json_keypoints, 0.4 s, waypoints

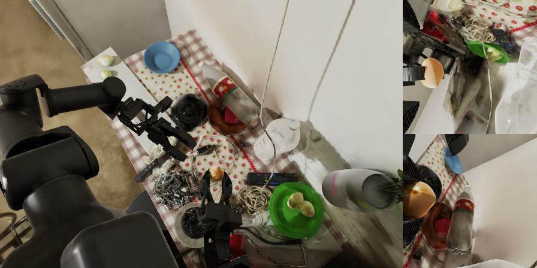R 289 76 219, 56 75 -34, 70 -65 -29, 47. L 259 180 217, 34 -93 -16, 41 -1 91, 91. Camera 194 23 1063, 15 22 -96, 82 -57 0
{"right": {"points": [221.4, -14.3, 260.1, 265.2, 97.9, 228.5, 311.8, 54.4, 208.9]}, "left": {"points": [217.5, 291.1, 236.2, 281.5, 179.7, 267.4, 235.5, 180.3, 166.3]}}

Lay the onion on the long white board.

{"right": {"points": [223.0, -14.7, 260.5, 282.9, 82.8, 222.8, 298.2, 68.5, 216.6]}, "left": {"points": [232.9, 242.0, 221.3, 292.4, 134.4, 270.4, 248.4, 121.6, 168.3]}}
